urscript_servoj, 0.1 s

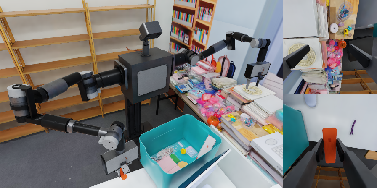R joints 15 42 -14 -96 100 87 46, 519 -404 254, 0 0 -100, 2 -100 0, 24. L joints -86 14 73 -114 -107 90 -15, 474 619 379, 9 -2 -100, -21 -98 0, 82. Torso joints 530. Base. Camera 942 -556 997, -71 42 -56, 51 86 0
servoj([0.2666, 0.7322, -0.2388, -1.6827, 1.7400, 1.5125, 0.7963]) # right
rq_move(180) # right
servoj([-1.4948, 0.2450, 1.2729, -1.9815, -1.8605, 1.5745, -0.2632]) # left
rq_move(1) # left
set_torso([0.530])
set_base([0.000, 0.000, 0.0000])

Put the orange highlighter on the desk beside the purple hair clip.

servoj([0.2258, 0.6403, -0.2765, -1.6768, 1.6929, 1.4622, 0.6936]) # right
rq_move(255) # right
set_base([0.000, 0.000, 0.0003])
